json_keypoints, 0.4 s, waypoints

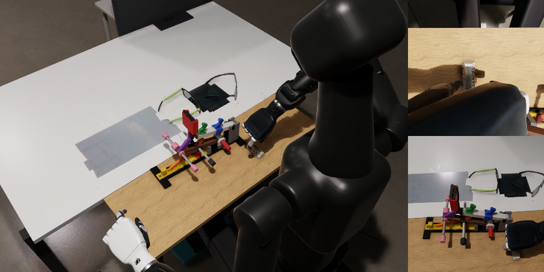R 339 -100 58, -5 2 -100, -7 100 2, 43, tips -31 78 171, -33 140 178, -33 99 117, -52 101 114, -69 103 109. L 277 397 162, 78 -40 -49, 63 45 64, 29, tips -7 86 173, -7 136 185, 6 98 122, 25 101 123, 44 103 122. Camera -267 552 1054, 55 -39 -74, -58 -81 0
{"right": {"points": [345.1, -102.5, 177.7, 340.6, -131.9, 57.2, 336.4, -68.9, 58.6], "thumb": [-30.7, 78.2, 170.9], "index": [-32.5, 140.4, 177.8], "middle": [-32.6, 98.6, 117.1], "ring": [-51.5, 100.6, 113.6], "little": [-69.4, 102.9, 108.6]}, "left": {"points": [183.7, 444.5, 220.7, 292.6, 408.1, 178.2, 261.9, 386.1, 146.8], "thumb": [-7.4, 86.3, 173.3], "index": [-6.6, 136.4, 184.6], "middle": [6.2, 98.1, 122.3], "ring": [25.5, 100.5, 123.3], "little": [43.9, 102.9, 122.1]}}

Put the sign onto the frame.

{"right": {"points": [344.4, -111.3, 167.0, 347.0, -146.2, 48.3, 341.4, -85.9, 46.0], "middle": [-32.5, 98.6, 117.1]}, "left": {"points": [183.6, 444.6, 220.9, 293.6, 408.8, 179.5, 260.5, 385.1, 145.8], "thumb": [-7.4, 86.7, 173.2], "index": [-6.6, 136.0, 184.5]}}
